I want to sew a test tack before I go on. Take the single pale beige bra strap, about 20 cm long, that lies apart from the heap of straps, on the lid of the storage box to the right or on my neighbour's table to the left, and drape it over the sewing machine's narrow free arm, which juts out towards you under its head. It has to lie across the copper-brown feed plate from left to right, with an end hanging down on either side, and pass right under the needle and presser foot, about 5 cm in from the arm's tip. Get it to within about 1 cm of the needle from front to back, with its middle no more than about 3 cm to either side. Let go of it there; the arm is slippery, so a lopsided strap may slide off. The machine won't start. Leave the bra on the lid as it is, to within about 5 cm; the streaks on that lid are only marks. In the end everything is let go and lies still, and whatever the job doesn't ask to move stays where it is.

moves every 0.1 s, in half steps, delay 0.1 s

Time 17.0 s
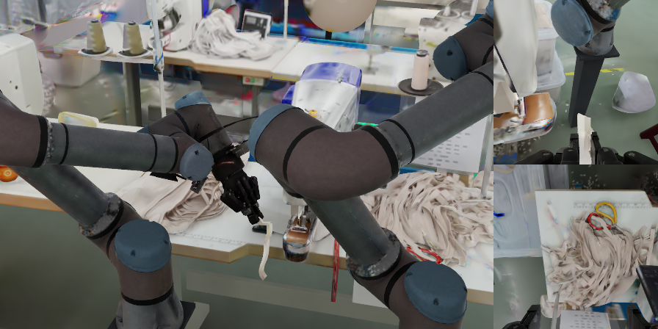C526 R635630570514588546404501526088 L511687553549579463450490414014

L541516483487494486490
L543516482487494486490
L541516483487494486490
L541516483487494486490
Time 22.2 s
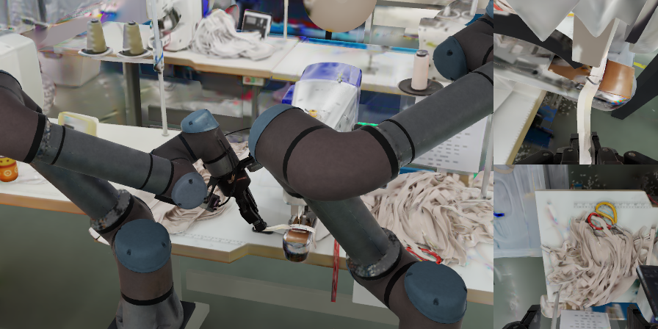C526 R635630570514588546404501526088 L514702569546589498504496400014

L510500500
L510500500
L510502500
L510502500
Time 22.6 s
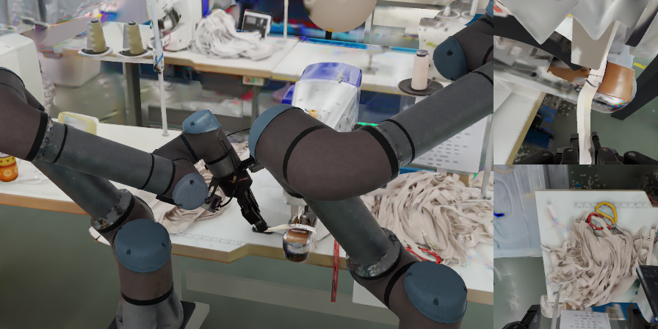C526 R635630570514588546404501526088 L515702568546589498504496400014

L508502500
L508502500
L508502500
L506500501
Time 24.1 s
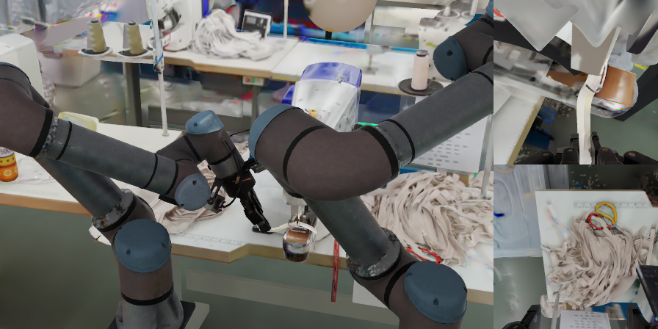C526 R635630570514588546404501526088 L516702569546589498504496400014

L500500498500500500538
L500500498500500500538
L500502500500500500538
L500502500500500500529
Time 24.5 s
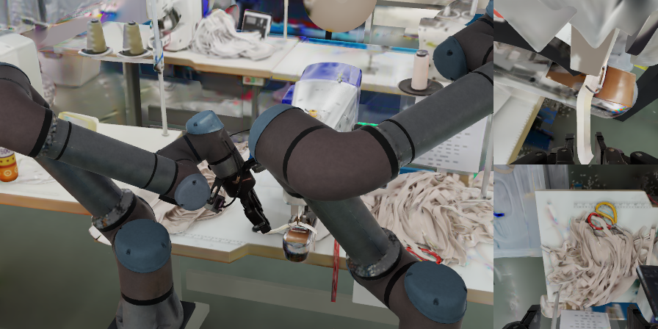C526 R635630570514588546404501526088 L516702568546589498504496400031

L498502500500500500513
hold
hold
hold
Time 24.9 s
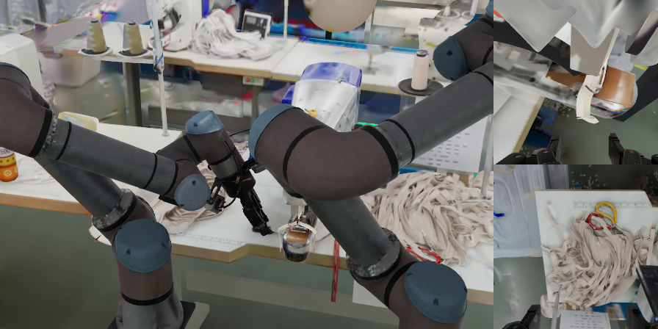C526 R635630570514588546404501526088 L516702568546589498504496400052

hold
hold
hold
hold
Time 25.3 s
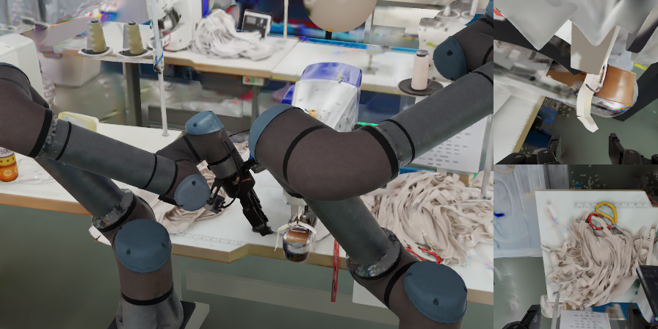C526 R635630570514588546404501526088 L516703568546589499504496400052

L487480507500518500500
L474460512500534500500
L461440519500548500500
L454426522500556500500
L448418526500562500500
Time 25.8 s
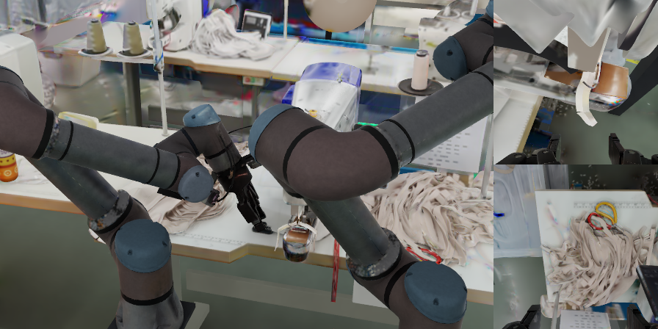C526 R635630570514588546404501526088 L513699570545589493493496400052

L446416526500564498500
L460434521498550498500
L472454514498534498500
L485472507500518498500
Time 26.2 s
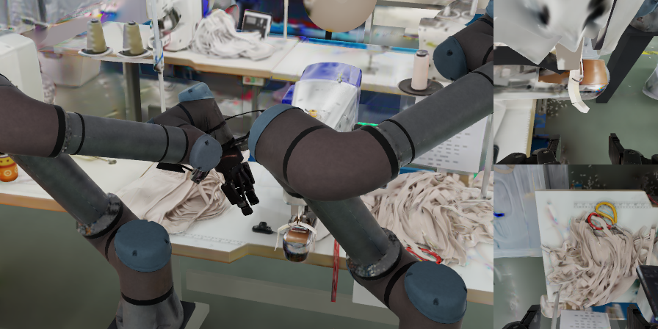C526 R635630570514588546404501526088 L508691572542589483471496405052

L493484504500508500500
L497492503
L498494502
hold
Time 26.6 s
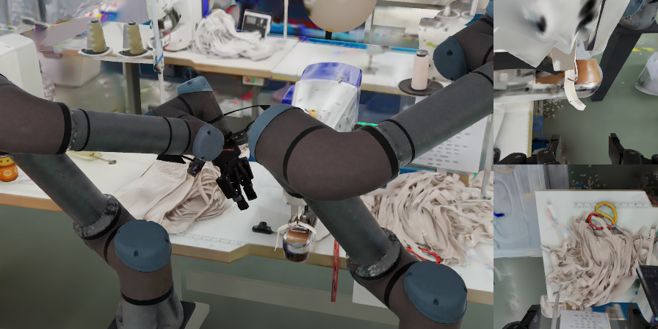C526 R635630570514588546404501526088 L506688573541589479463495407052

hold
hold
hold
hold
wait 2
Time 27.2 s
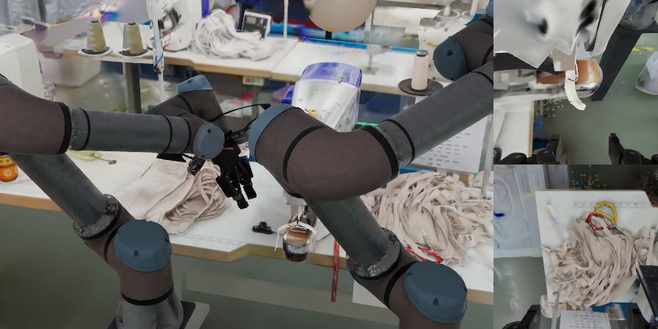C526 R635630570514588546404501526088 L506687573541589479463496407052

hold
hold
hold
hold
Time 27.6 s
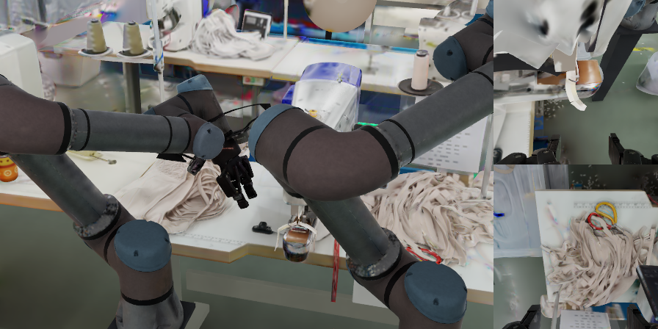C526 R635630570514588546404501526088 L506687573541589480463496407052

hold
hold
hold
hold
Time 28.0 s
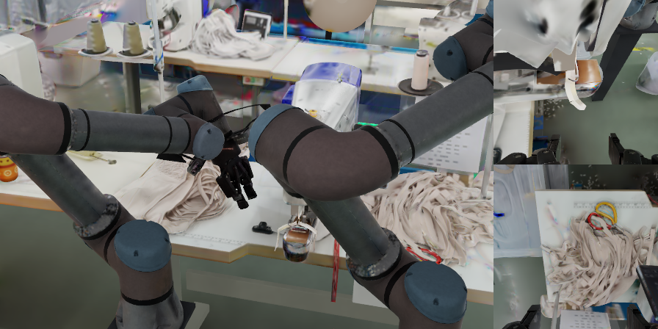C526 R635630570514588546404501526088 L506687573541589480463496407052

hold
hold
hold
hold
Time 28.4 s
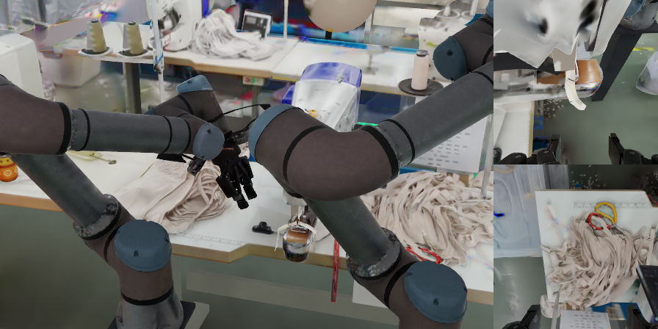C526 R635630570514588546404501526088 L506687573541589480463496407052

done
